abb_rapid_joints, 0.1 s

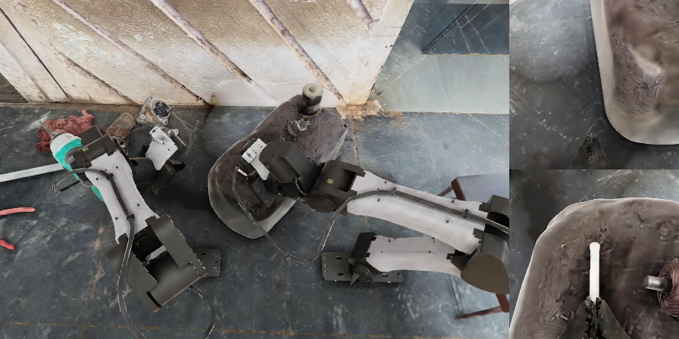R joints 63 63 47 -28 6 7, 167 51 181, 43 58 -70, 80 -60 -1, 5. L joints 39 61 48 -73 48 85, 197 227 170, 48 -56 -68, -76 -66 0, 0. Camera -164 30 842, 47 2 -88, 3 -100 -1
T_ROB_R: MoveAbsJ [62.9,63.1,47.1,-28.1,6.4,7.0], vmax, fine, tool0;
T_ROB_R: g_MoveTo 5.0;
T_ROB_L: MoveAbsJ [38.6,60.5,47.5,-73.3,47.7,85.3], vmax, fine, tool0;
T_ROB_L: g_MoveTo 0.0;

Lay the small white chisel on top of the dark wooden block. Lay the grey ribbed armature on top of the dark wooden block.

T_ROB_R: MoveAbsJ [63.3,64.4,45.2,-23.0,8.9,7.1], vmax, fine, tool0;
T_ROB_R: g_MoveTo 0.0;
T_ROB_L: MoveAbsJ [43.2,65.0,35.2,-74.1,58.2,96.7], vmax, fine, tool0;
